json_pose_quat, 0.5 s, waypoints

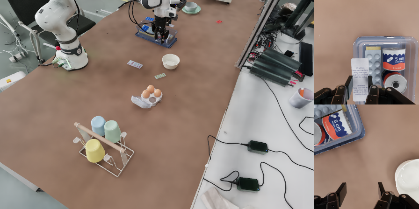R 428 -163 115, 1 -1 -100, 94 -34 1, 61. L 394 59 118, 0 -1 -100, -4 -100 1, 30. Camera 884 -1138 848, -24 54 -81, 89 46 4
{"right": {"position": [0.428, -0.163, 0.115], "rotation": [0.007, 0.819, 0.574, -0.001], "gripper": 0.061}, "left": {"position": [0.394, 0.059, 0.118], "rotation": [0.005, 1.000, -0.019, 0.001], "gripper": 0.030}}

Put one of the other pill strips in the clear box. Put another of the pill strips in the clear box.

{"right": {"position": [0.465, -0.246, 0.120], "rotation": [0.000, 0.850, 0.527, 0.001]}, "left": {"position": [0.384, 0.029, 0.079], "rotation": [0.000, 1.000, -0.020, 0.000], "gripper": 0.000}}
